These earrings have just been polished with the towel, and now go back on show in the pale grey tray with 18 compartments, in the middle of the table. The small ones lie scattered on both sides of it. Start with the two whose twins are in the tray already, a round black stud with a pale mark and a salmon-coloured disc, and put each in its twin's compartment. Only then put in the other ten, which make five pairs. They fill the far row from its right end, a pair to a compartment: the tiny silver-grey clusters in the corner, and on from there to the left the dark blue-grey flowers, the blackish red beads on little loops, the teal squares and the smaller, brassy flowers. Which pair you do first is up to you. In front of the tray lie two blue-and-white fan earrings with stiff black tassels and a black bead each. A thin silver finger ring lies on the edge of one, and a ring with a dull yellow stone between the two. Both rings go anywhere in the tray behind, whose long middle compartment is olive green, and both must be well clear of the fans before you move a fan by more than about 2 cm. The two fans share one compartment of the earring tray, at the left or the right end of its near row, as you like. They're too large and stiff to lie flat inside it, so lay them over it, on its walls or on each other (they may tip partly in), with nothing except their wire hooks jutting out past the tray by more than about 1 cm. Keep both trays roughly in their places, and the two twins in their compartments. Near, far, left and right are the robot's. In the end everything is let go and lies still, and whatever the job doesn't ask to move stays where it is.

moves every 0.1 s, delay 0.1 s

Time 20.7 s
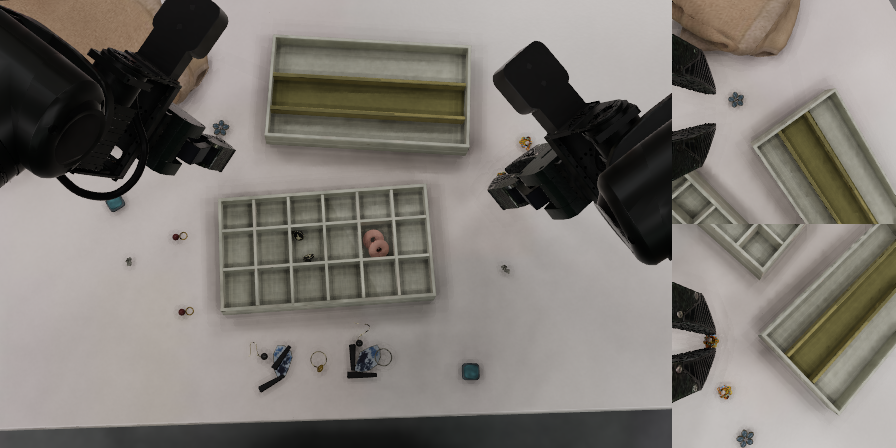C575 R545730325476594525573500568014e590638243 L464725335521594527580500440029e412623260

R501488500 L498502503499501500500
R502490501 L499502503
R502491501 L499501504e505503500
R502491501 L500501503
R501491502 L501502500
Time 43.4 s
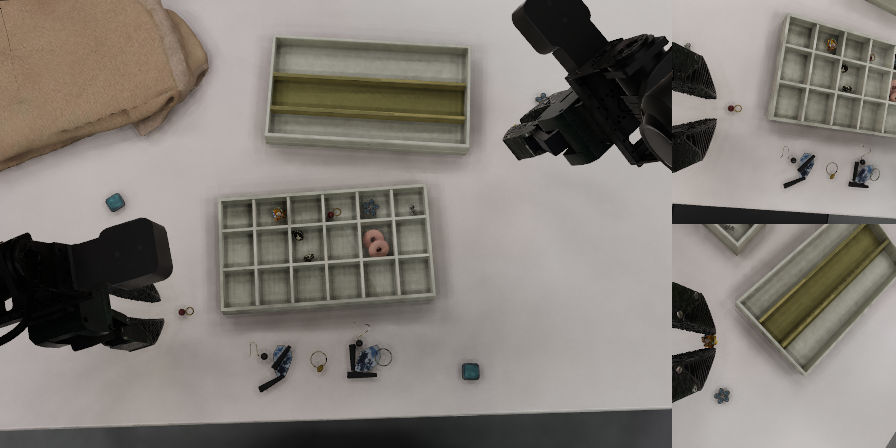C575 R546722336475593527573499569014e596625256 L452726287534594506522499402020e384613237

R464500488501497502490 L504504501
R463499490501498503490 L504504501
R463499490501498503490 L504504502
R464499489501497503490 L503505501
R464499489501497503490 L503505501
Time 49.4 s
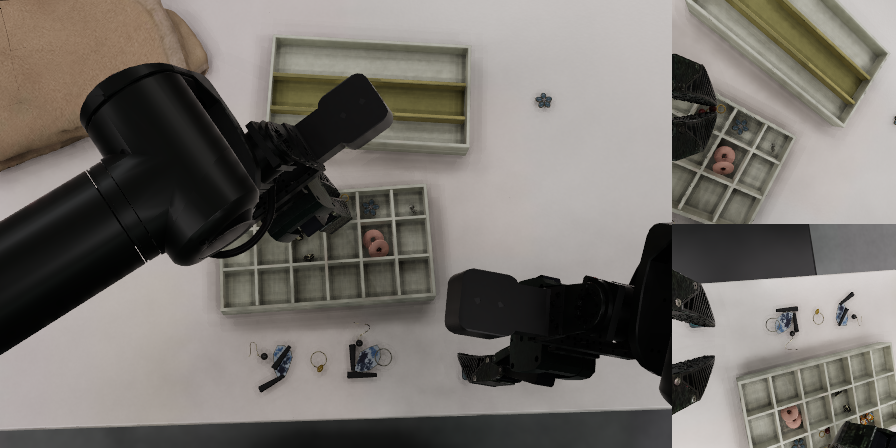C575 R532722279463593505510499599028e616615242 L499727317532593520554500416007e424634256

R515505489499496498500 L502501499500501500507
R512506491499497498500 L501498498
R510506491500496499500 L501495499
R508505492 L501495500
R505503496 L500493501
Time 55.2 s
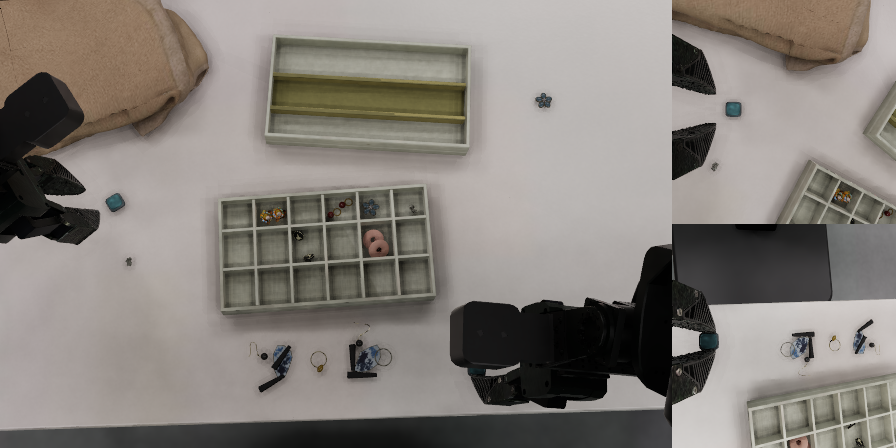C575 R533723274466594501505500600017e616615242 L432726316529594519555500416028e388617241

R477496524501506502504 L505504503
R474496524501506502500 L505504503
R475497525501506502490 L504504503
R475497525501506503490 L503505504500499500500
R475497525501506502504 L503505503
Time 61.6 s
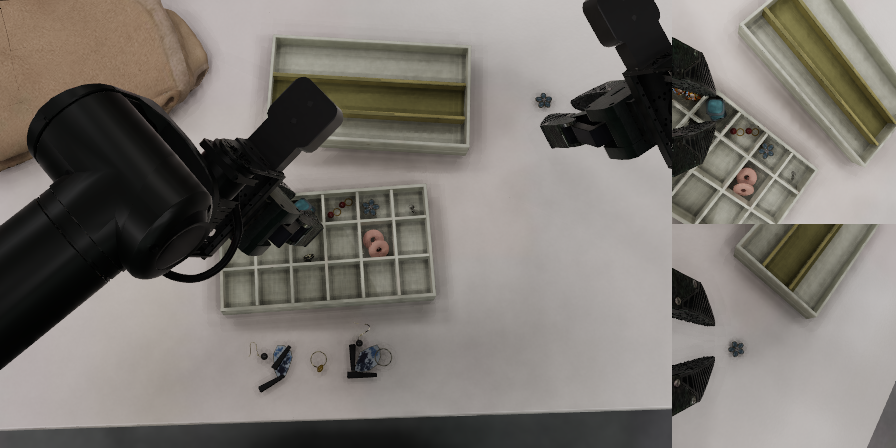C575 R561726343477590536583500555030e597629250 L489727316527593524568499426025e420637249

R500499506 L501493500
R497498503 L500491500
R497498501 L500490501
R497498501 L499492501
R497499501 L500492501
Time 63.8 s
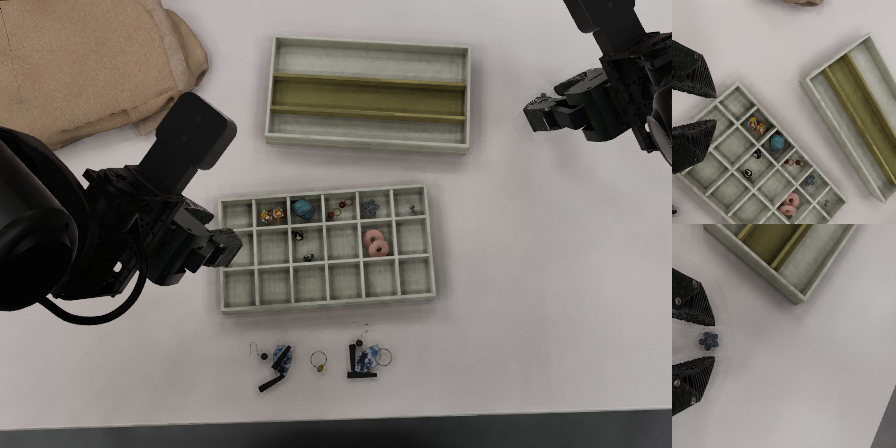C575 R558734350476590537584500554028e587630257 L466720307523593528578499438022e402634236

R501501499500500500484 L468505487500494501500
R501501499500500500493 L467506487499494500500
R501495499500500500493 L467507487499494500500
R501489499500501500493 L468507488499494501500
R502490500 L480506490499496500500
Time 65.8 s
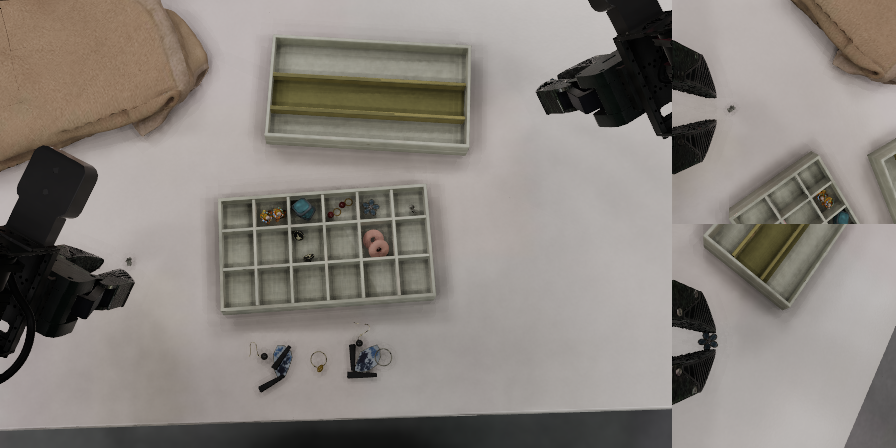C575 R558723350477590537585500553017e593629255 L439726298517594530588499453022e388627222

hold
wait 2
R492499495 L501502501
R485498491499499499490 L502503502500499500500
R475497486 L503503504
R469496484 L503504506
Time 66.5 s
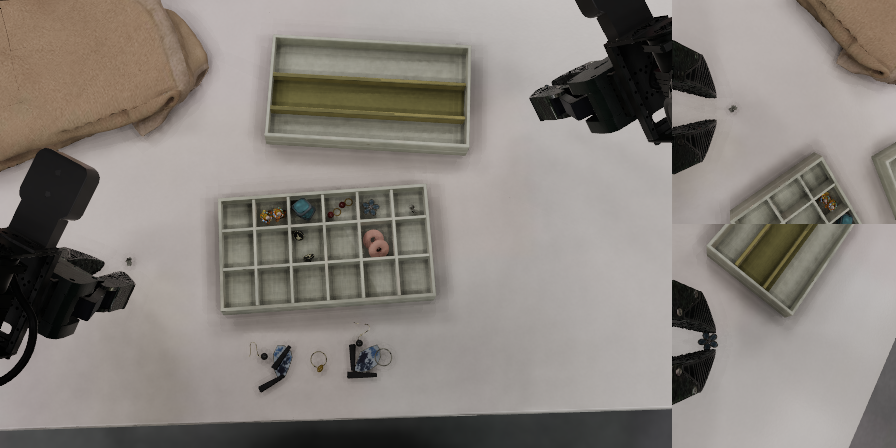C575 R556723348478590537585499553017e592630254 L439727298516594529589499454022e389628222

R464497481 L503505506
R465498481499500500490 L504505505
R465497481 L503505505
R464496482499499501490 L503505506
R465498481 L503505505
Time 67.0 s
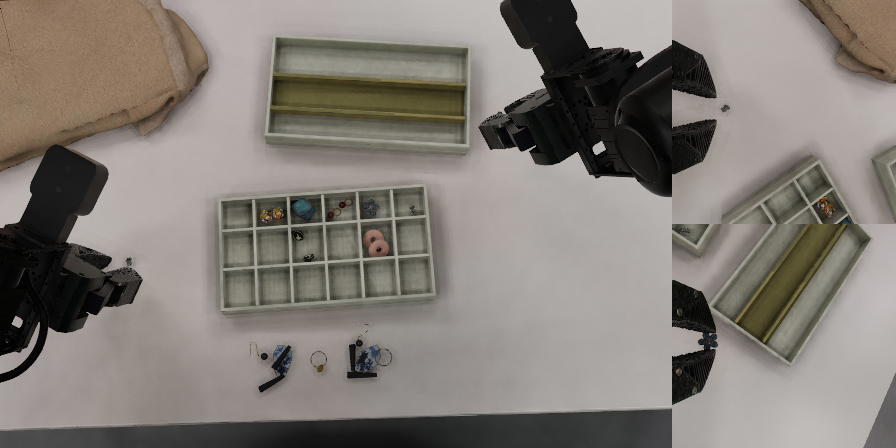C575 R541721338479591536585498553017e589635250 L440730300516594529589499454022e391629223

R465499482499499501490 L503505505
R465500481498499501490 L502506505
R465499482 L502506505
R465500482 L502504504
R464502481499500501490 L502503503
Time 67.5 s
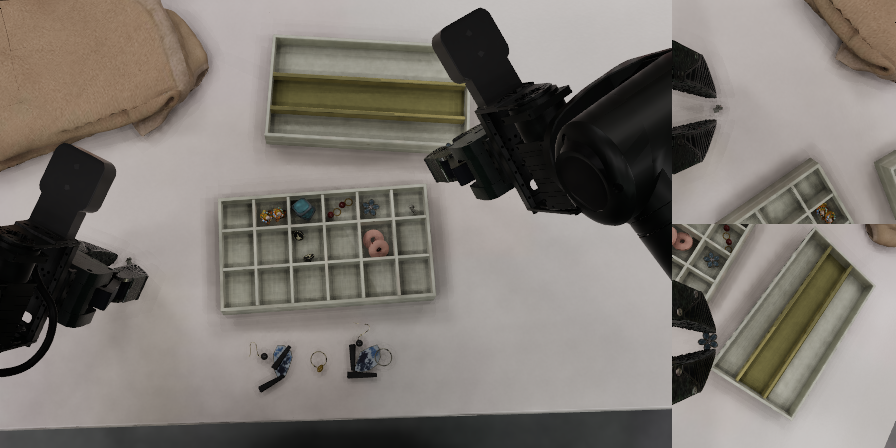C575 R527720329480592534584499554017e582640247 L441733301516594529589499454022e393631225

R465505480 L502502503
R464506481498500500490 L502503503
R471509484e488503500 L501501503
R474511487e494500503 L501500503
R490512494 L501500502500500500478
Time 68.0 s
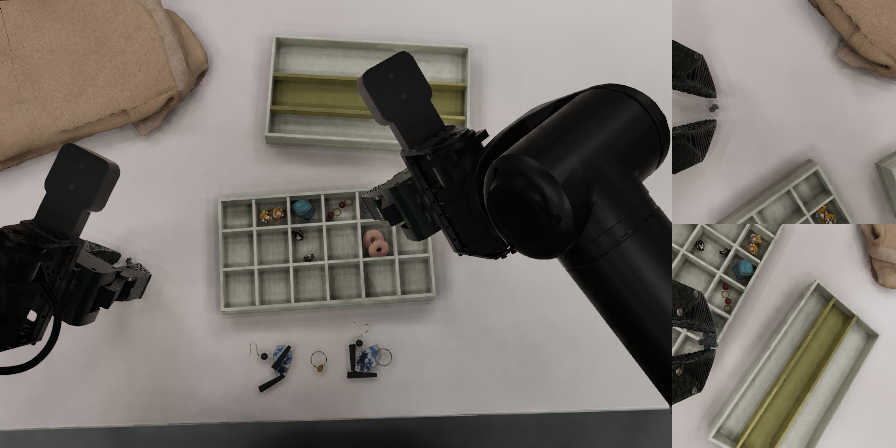C575 R512723320480592532585500553017e573644244 L441735302516594530589499454022e394632225

R495511497 L501500502500500500478
R497506499499499500514 L501500500500500500485
R497503499499499500509 L500499500500500500494
R497497502500500500507 L500492500500500500494
R497494501e505496506 L500486500500500500494
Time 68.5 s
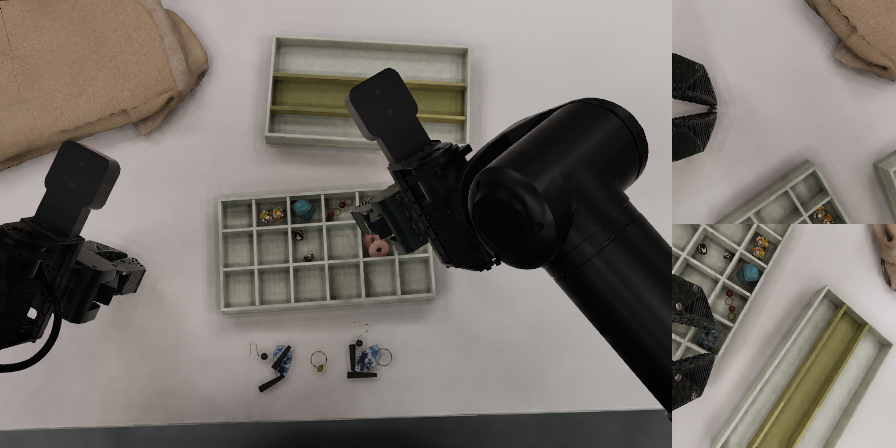C575 R511727318480593531584500554024e573644245 L442734302516594529589499454007e393631225

R497482501e508494507 L499474502
R502473504 L499467501
R500479506 L499477503
R498491505 L498491503
R497498501
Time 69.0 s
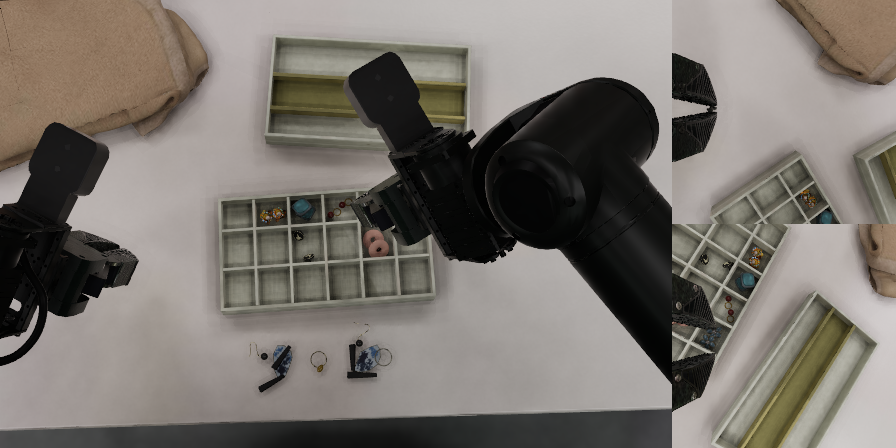C575 R511720318481593531584500554024e575643246 L442724302516594530589499454007e391629225

R498499501
R498499501
R498499501
R498499501
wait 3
R504500497 L509499502
R508500494 L518498503501501499494
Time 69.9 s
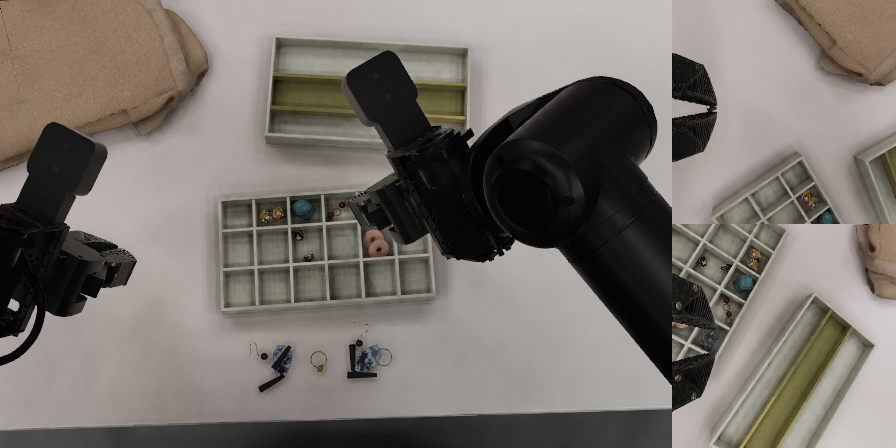C575 R510719319480593532584500554024e575642246 L441724302516594530589500454007e391629225

R514500490 L530497506503502498494
R518500487500501499500e521497491 L532497507503502498494
R519500486e523496491 L537496507502502497494
R521501486499501499500 L535496508503502498494
R519500486 L535497508503503498494
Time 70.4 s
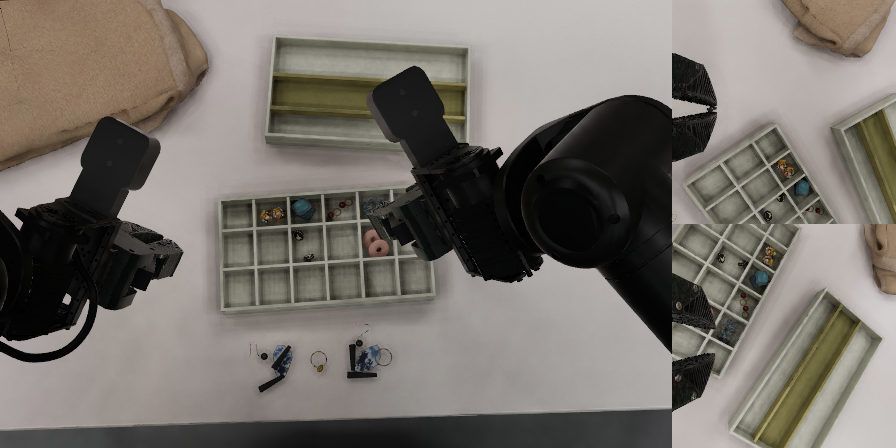C575 R516718314480593532585500553024e582642243 L455723305519593533588499452007e397634228

R518499486500502499500 L536497507502503498494
R519499486 L535497508502502498494
R517500484e523492491 L535497508503502498494
R519499486499501500500e525490492 L535498507503502499494
R521499487 L536498507503502498494
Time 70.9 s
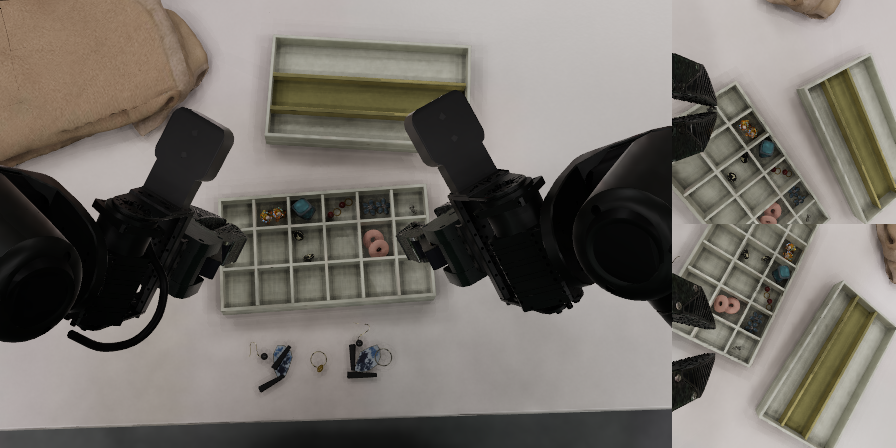C575 R523716309480592533586500551024e590640238 L471721309522591536586499449007e406639232

R519498487500501499500 L536498507502502498494
R518499486 L534498507502502498494
R518499486499502500500 L535498508503503498494
R518499486 L535499508503503499494
R519499486e519489489 L536500507502502498494e526507506
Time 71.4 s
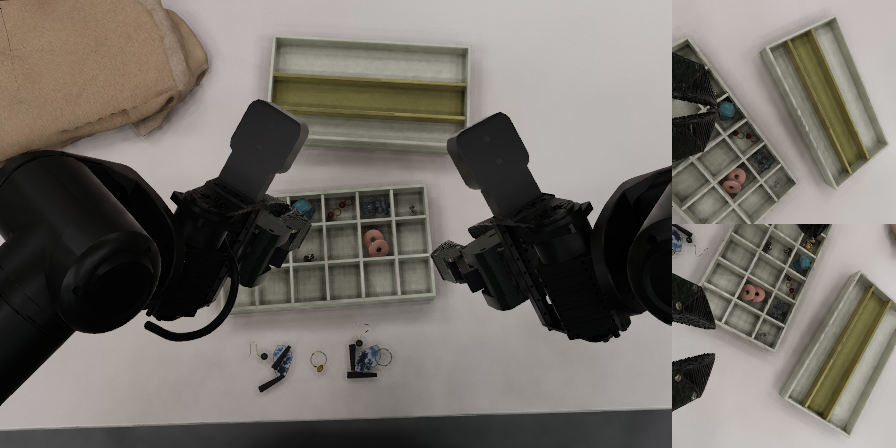C575 R531715303481593533587500550024e598637233 L488721313526588539584499445007e415642236

R518500485500501499500e520488489 L536500507502502498494e525507506
R520501486 L535502505502502498494
R518501484 L535502506503503498494
R518501485499501499500 L535504506502503498494
R518502486 L535506507502502498494
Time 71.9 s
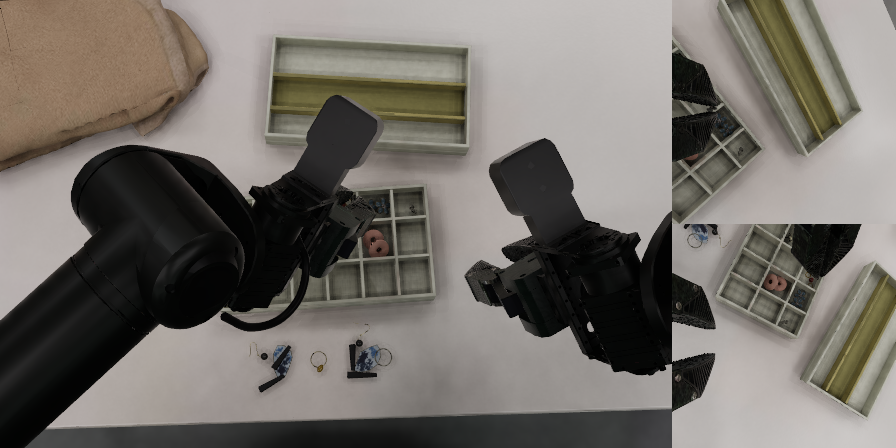C575 R539714298482592534587499549024e606633228 L504722316530586541582499442007e426645240

R518504487499502500500 L530508506503502498494
R518505488 L524510504502503499494
R514506490 L514510502502502499494
R511507492 L510507502
R506504495 L504506500501501500514e500497505
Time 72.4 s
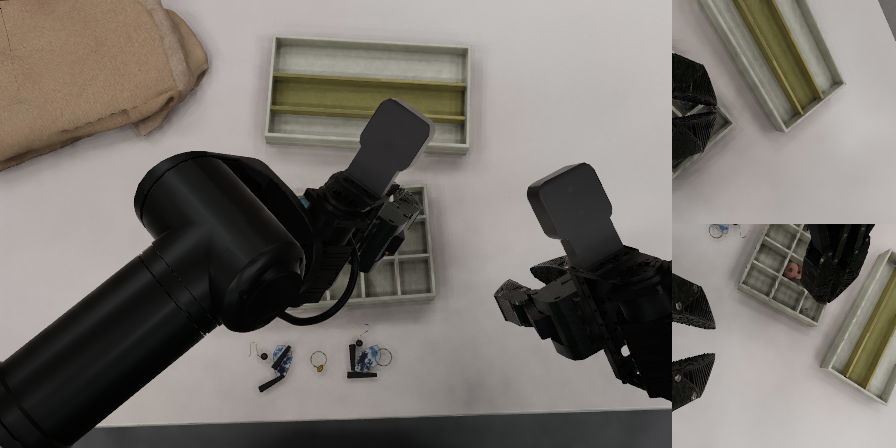C575 R545715294482592534588500547024e612629223 L515726320533583544580500440007e434645243

R504502496 L503504498500501500509e499496507
R502501498 L500498502500501501507
R502501499 L499494502
R502501499 L501489502
R502501499 L501488502
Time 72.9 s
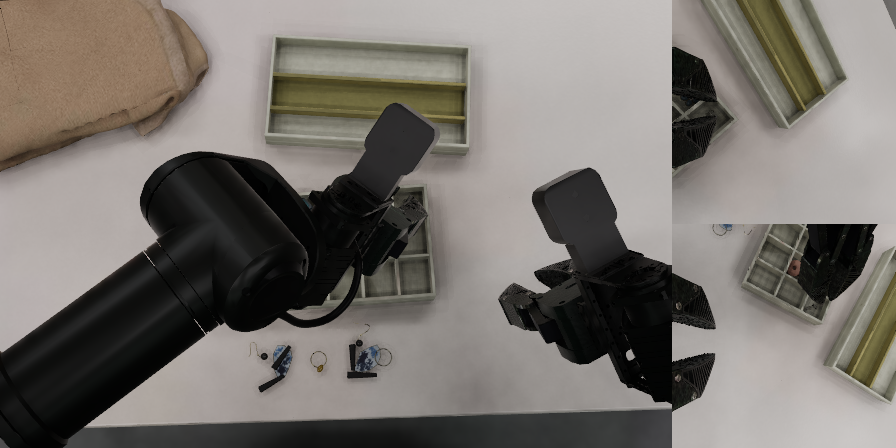C575 R546716293482593533588500547024e612628222 L516726319533584543579500439014e433644244

R502501499 L500489503
L500491502
L500491502
L500491502
L500491503e494495506
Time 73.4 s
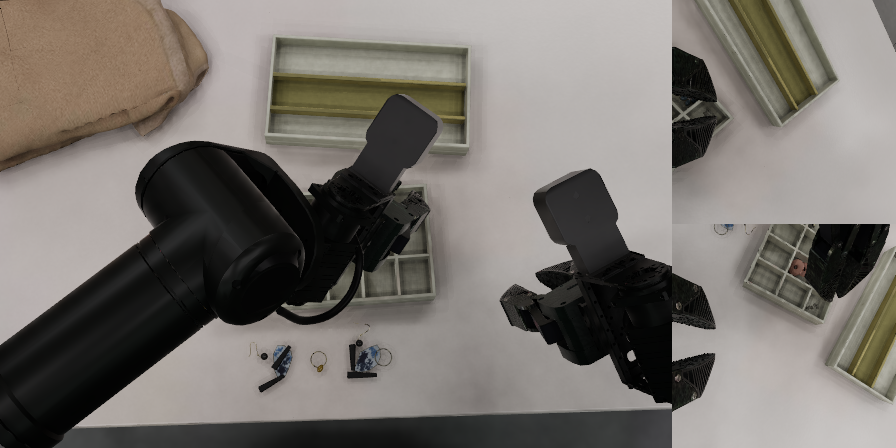C575 R546716293482593533588500547024e612628222 L516722319534584543579500439014e433644245

L501493503e494495507
L500497503
hold
hold
hold
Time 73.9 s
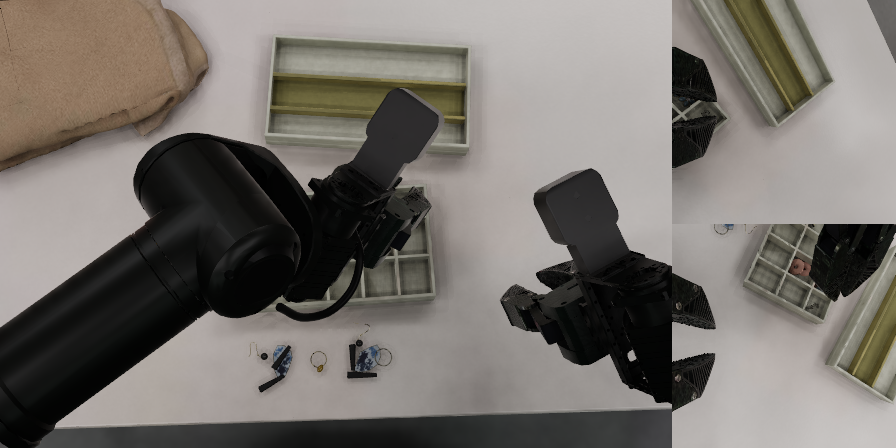C575 R547716293483593533588500547024e612628222 L516720319534584543579500439014e431643246

hold
L496499494498499501500
L491498486496498503500
L488498478494497504512
L486499473492497505512
L486500471492497505510
L488499472492497504500
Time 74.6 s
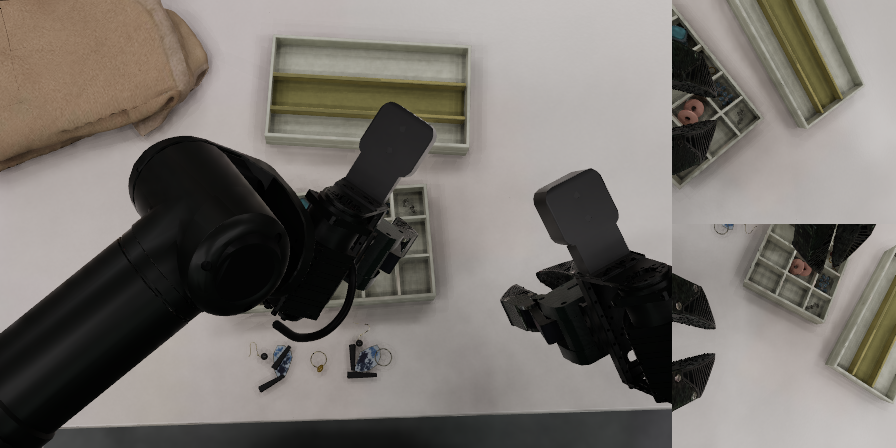C575 R547716293483593533588500547024e612628222 L510720310525590536582500443024e431644244

L488501471491498504500e498502495
L487501472492497504500e497501497
L483503474493497506500
L484503472492497505500
L487504471491497504500
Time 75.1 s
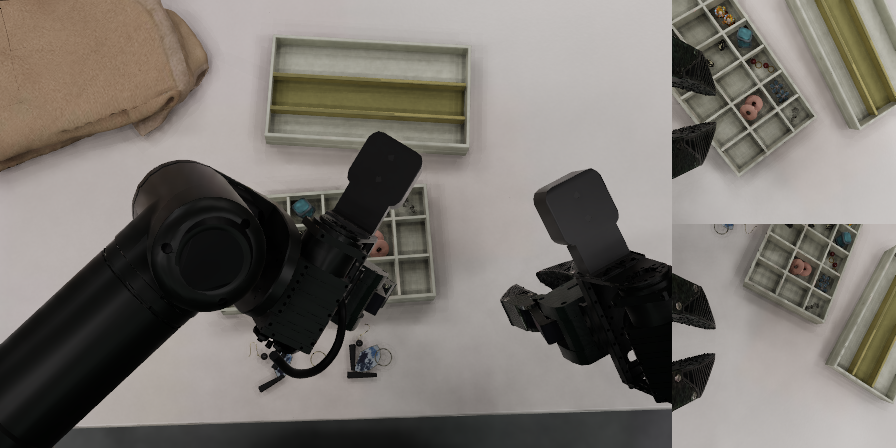C575 R547716293483593533588500547024e612628222 L503720296516596524585500447026e431645241

L486505471491497505500e492499500
L487506471492497505500e488496503
L484507477494499506500
L490505484495499503500
L492506486495499503500
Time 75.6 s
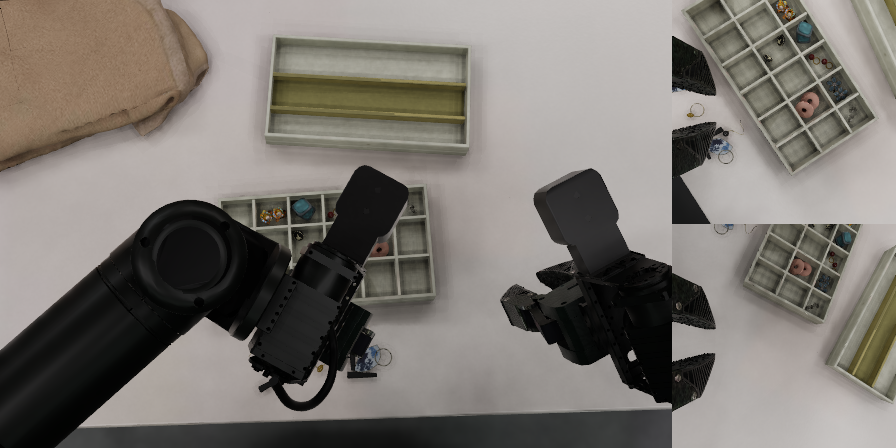C575 R547716293483593533588500547024e612628222 L497722283508599512587499451026e428646239

L492506486495498503500e492495506
L494506487496499502500e491494509
L493504493498500503500
L497502495
L498503495498499501500
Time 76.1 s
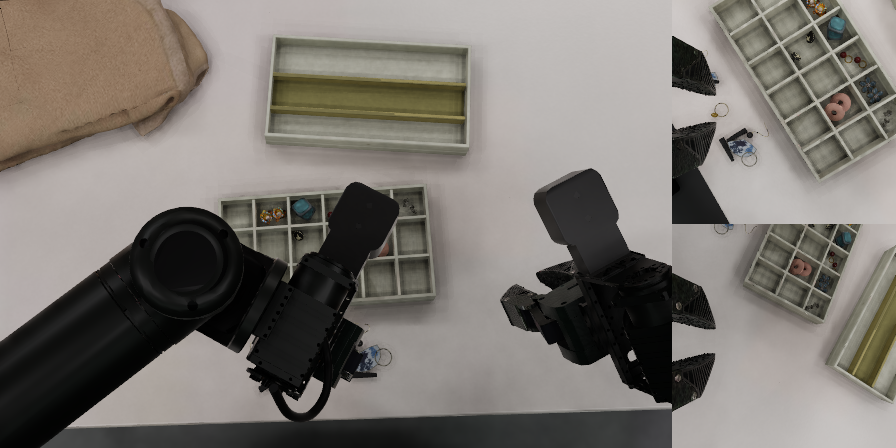C575 R547716293483593533588500547024e612628222 L494724277503600505588499453026e426644240

L498504494498499501500e495495508
L498505493497499502500e494493510
L496504495
L497502497
L498501498
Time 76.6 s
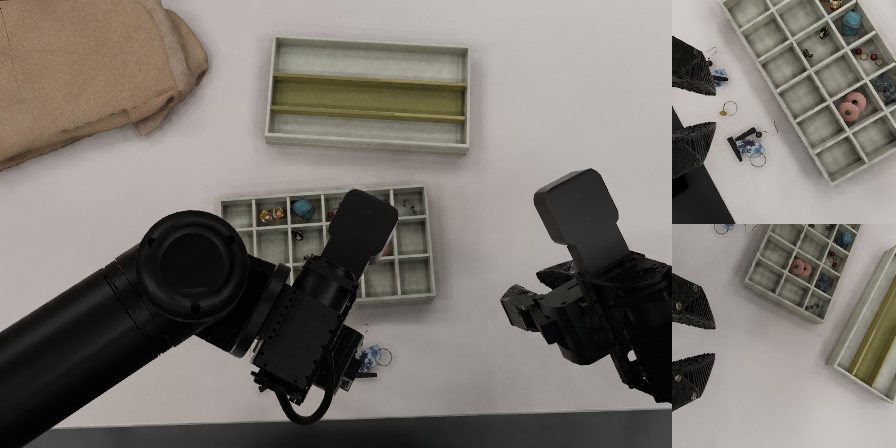C575 R547716293483593533588500547024e612628222 L493725274501600502589500454026e425643243

Le499498504
Le499498504
hold
hold
hold
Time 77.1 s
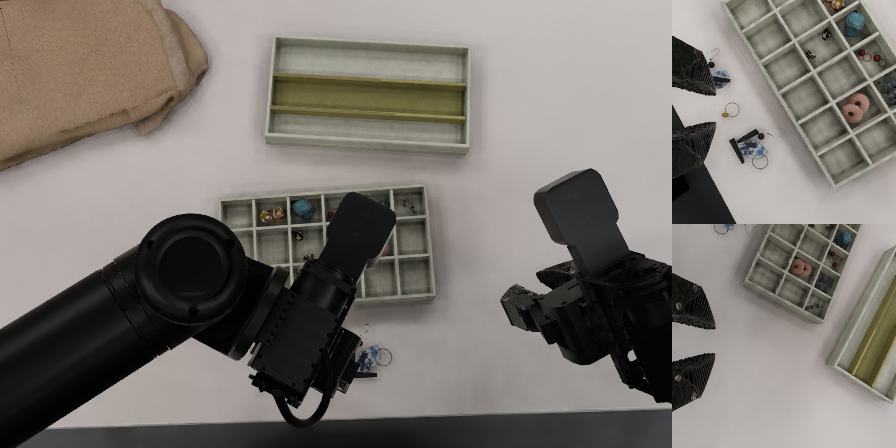C575 R547716293483593533588500547024e612628222 L492726274501600502589500454026e424642243

L502510502
L504520505499500500500
L502522504
L502519503
L500513501
L501506501
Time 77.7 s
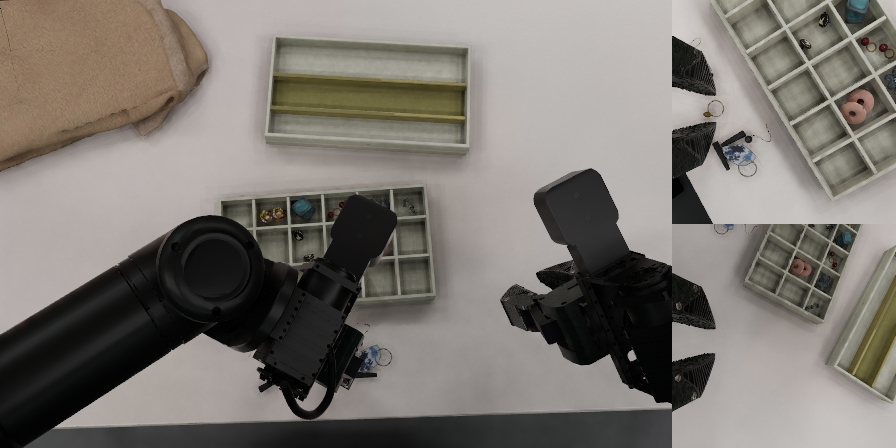C575 R547716293483593533588500547024e612628222 L493734275501600501589499454026e427643244

L501503501e500497506
Le500496506
L498501501500500501483
L498501501500500501483
L499501501500500500486
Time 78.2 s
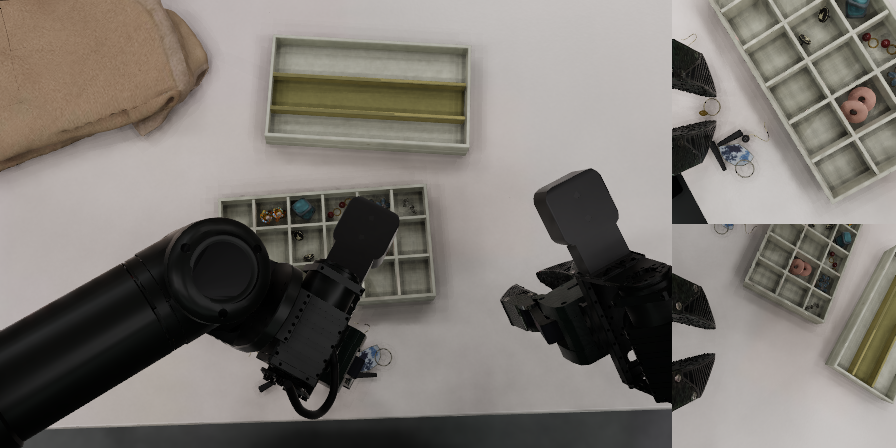C575 R547716293483593533588500547024e612628222 L494735276501600501589499454020e427642246

L500501499500500500493
L499494499500500500494
L499488499500500500494
L499476500
L499468500
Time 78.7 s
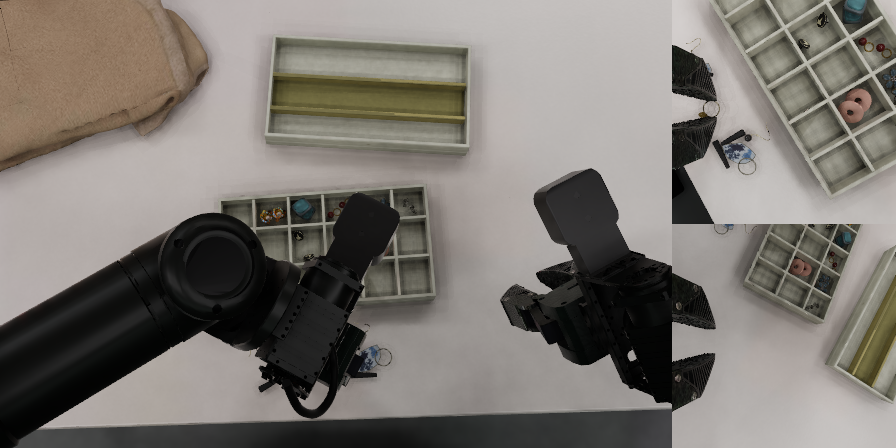C575 R547716293483593533588500547024e612628222 L494731275501600501589499454016e426641246

L500479501
L500494502e497495506
Le498496506
L499499502
hold
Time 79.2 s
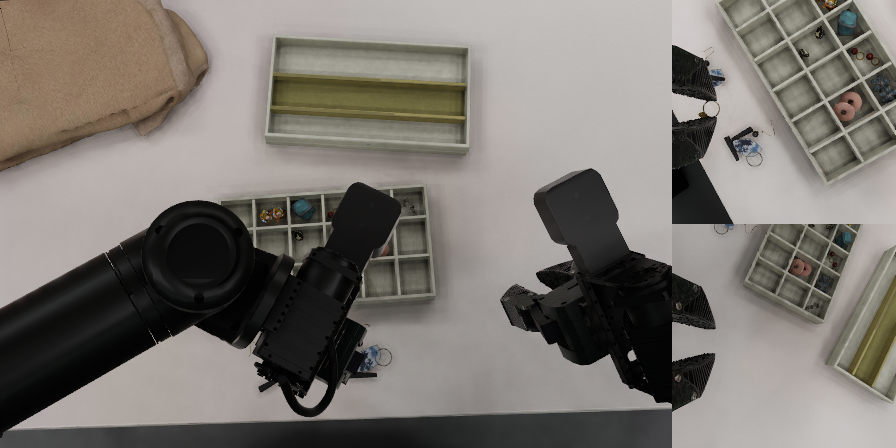C575 R547716293483593533588500547024e612628222 L494725275501600501589499454016e424640247

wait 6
R495500498499496499500 L499499509501501499490
R491500496499492498500 L499498518503501498490
R484499496499489498506 L496497530505501498504
R480499494498488497506 L496496534505502497500
R478499495498487497500 L496496538506502497490
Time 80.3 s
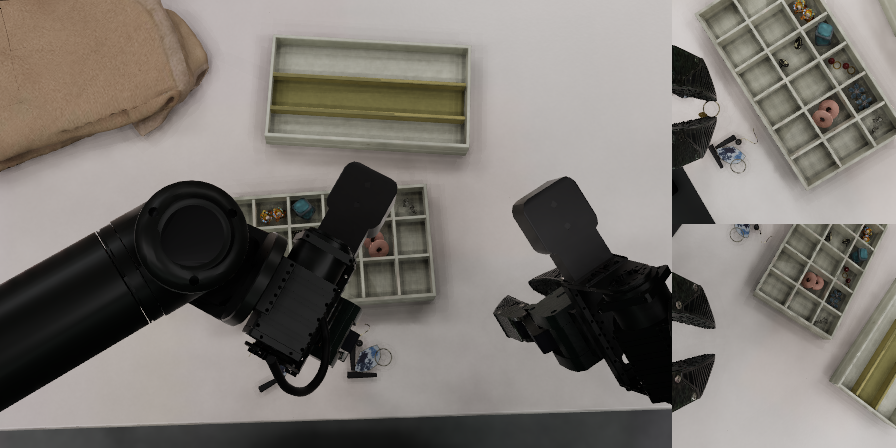C575 R544717290483594529582498557027e611629226 L493724283505600505588498452016e423638250

R478499496499487498500 L496496538506502497490
R480499496499487498500 L496496536505502497504
R480499495498487498500 L495496537505502497500
R479499496498486498500 L495497537506502497490
R479500496498486497500e491497528 L495497537506502497490
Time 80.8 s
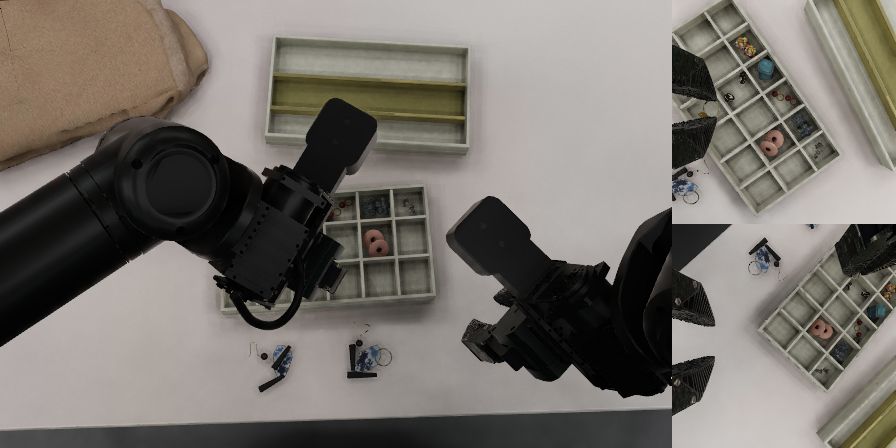C575 R536718286482596521567497574029e606631234 L492722301511598514585498448016e422633256

R480501495499487497500e491495529 L496498535505502497504
R482501497499487497500 L495498536505501497500
R482502496498487497500 L495499536506501497490
R480503496498486497500 L495500536506502497490
R480503496499486497500e485493530 L495501535505502497504
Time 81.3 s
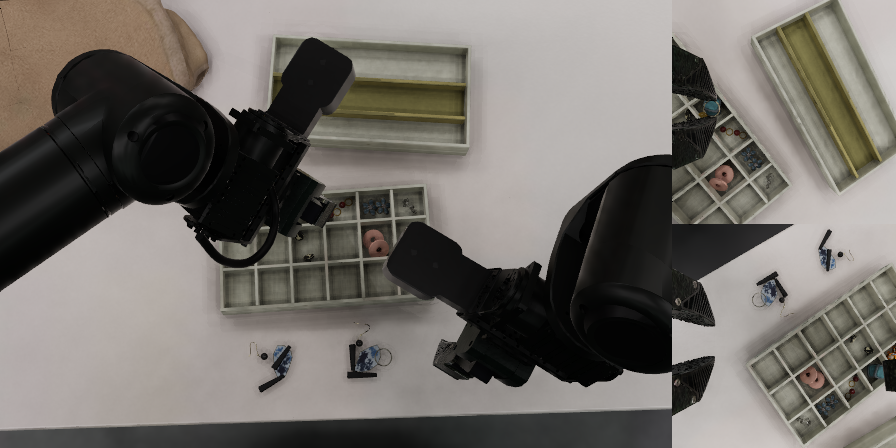C575 R527720281484598512548497587029e600630245 L490721318518595524583498445016e421628260

R481503496499487497500e485490531 L495502536505502497500
R484504498499487496500 L496504535505502497490
R483505498498486497500 L497506534505502497490
R483506496498486497500 L497509528506502497504
R485506498499486497500 L497511523506502498500
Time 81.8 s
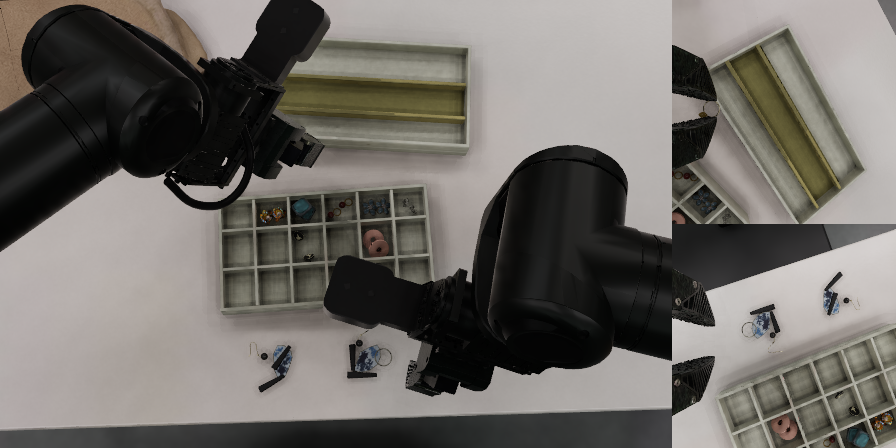C575 R520723277487599505527499596029e592627257 L488723336525591532581498441016e423624264

R488505498499489497500e483487526 L498513512503502498500
R491504500500491498500e485486523 L499511506502502498490
R496502505501495498500 L499507502502501499514
R498500503 L499505498500500500509
L498501497499500501507
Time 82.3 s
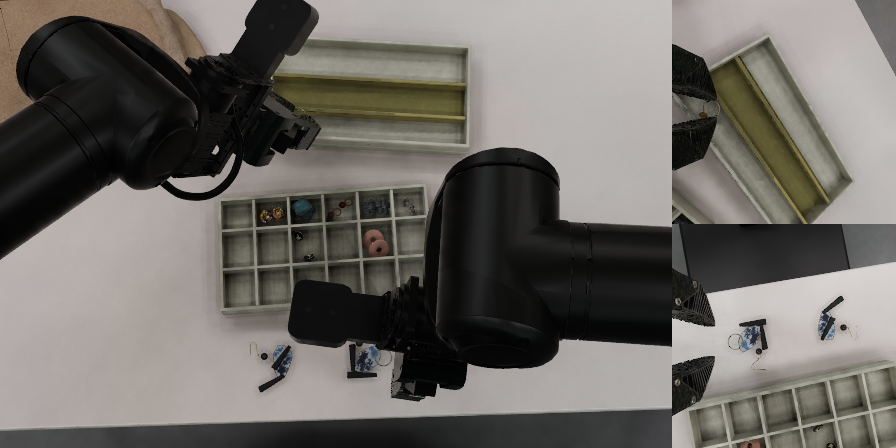C575 R515725276490600502513500599029e585623266 L488727342529588537579499439020e424625264

Re499492507 L499496499
Re499490509 L501491500
R500499504 L499489502e495501497
R499499502 L498490501e495501497
L501492499
